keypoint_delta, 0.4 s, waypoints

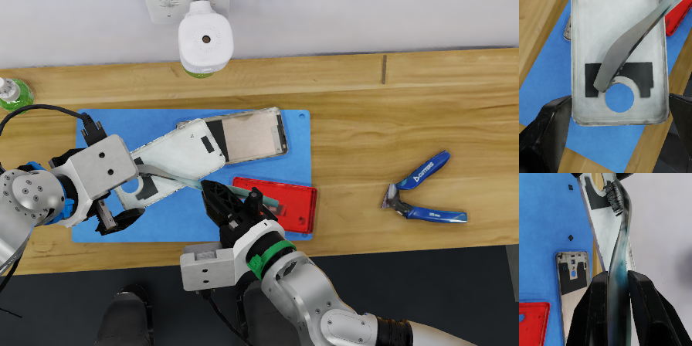R -14 725 105, -60 46 66, -4 -84 54, 14. L -116 745 116, 51 82 25, 48 -2 -88, 69. Camera 864, 6 98 18, 100 -6 0

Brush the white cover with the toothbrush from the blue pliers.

R474499500504491507504516492 L499500500482500537521498465
